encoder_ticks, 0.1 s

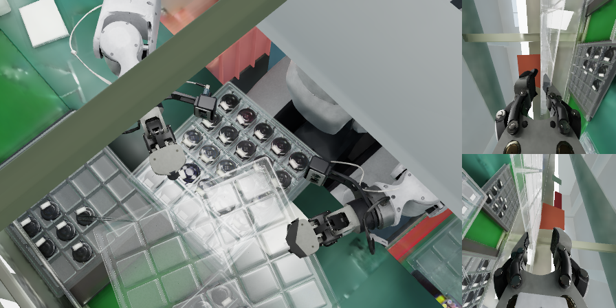R joints -61 -43 53 -114 -136 -16 -28, 404 -10 300, 33 93 -14, 3 14 99, 45. L joints 132 -75 -98 -134 163 8 15, 335 219 272, 94 -34 2, 1 -1 -100, 9. Camera 515 257 1150, -23 -25 -94, -73 68 0
1358,1561,2649,749,505,1869,1728,45,3551,1197,938,519,3903,2137,2213,9

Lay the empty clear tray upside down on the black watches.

1351,1505,2619,823,479,1945,1709,45,3553,1209,942,521,3900,2144,2207,0
